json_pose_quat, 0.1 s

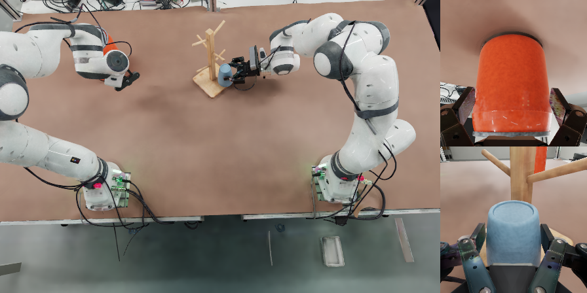R 495 -43 86, 3 98 -21, 100 -3 -2, 69. L 486 483 166, 51 43 -75, -64 77 0, 83. Camera -248 -16 1137, 32 1 -95, -3 -100 -2
{"right": {"position": [0.495, -0.043, 0.086], "rotation": [0.443, -0.561, -0.537, -0.448], "gripper": 0.069}, "left": {"position": [0.486, 0.483, 0.166], "rotation": [0.333, -0.318, 0.879, 0.122], "gripper": 0.083}}

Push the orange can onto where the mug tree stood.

{"right": {"position": [0.502, -0.041, 0.085], "rotation": [0.433, -0.568, -0.525, -0.462], "gripper": 0.028}, "left": {"rotation": [0.333, -0.319, 0.879, 0.122]}}
